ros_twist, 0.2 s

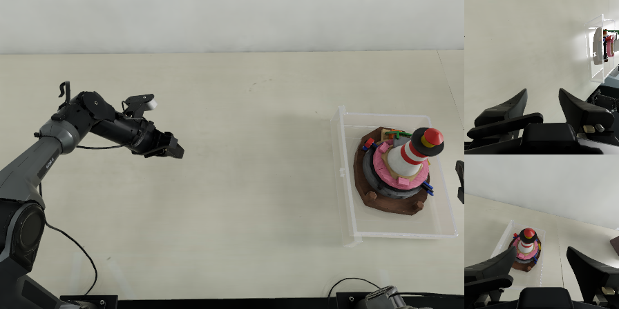R 233 -452 298, 82 -9 -57, 5 -97 23, 93. L 346 131 123, 3 -54 -84, -31 -81 50, 57. Camera 9 -10 834, 42 -1 -91, -1 -100 0

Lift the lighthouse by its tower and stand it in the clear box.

finished: true
